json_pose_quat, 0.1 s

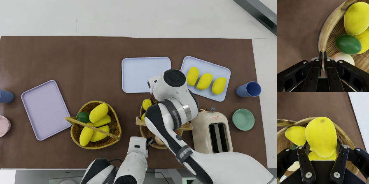R 496 -97 84, -22 9 -97, 89 -40 -23, 63. L 323 -59 75, 22 -24 -95, 64 -70 33, 6. Camera 454 -4 851, 16 -2 -99, 0 -100 2
{"right": {"position": [0.496, -0.097, 0.084], "rotation": [0.098, -0.834, -0.538, 0.066], "gripper": 0.063}, "left": {"position": [0.323, -0.059, 0.075], "rotation": [0.154, 0.920, 0.356, 0.060], "gripper": 0.006}}

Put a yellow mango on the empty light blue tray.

{"right": {"position": [0.491, -0.103, 0.099], "rotation": [0.096, -0.835, -0.538, 0.065], "gripper": 0.023}, "left": {"gripper": 0.000}}
